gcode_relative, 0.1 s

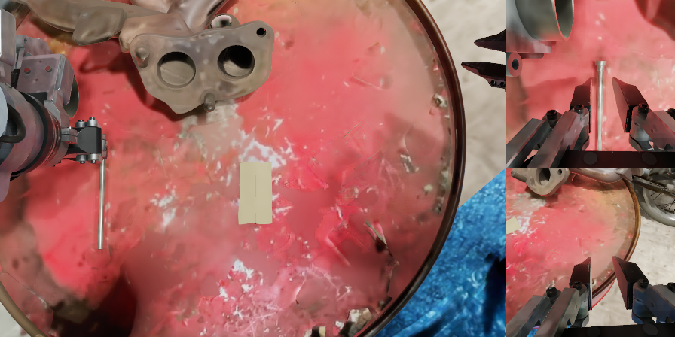R 422 97 136, 44 62 -65, 86 -49 12, 23. L 362 483 48, 23 2 -97, 7 -100 -1, 21. Camera 145 201 701, 29 16 -94, 4 -99 -15

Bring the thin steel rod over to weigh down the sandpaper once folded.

T1 G91 G1 X-1.8 Y6.0 Z-2.0 A-0.4 B0.3 C1.1 S22.3
T2 G91 G1 X0.0 Y-0.4 Z-0.1 A0.0 B0.0 C0.0 S19.8
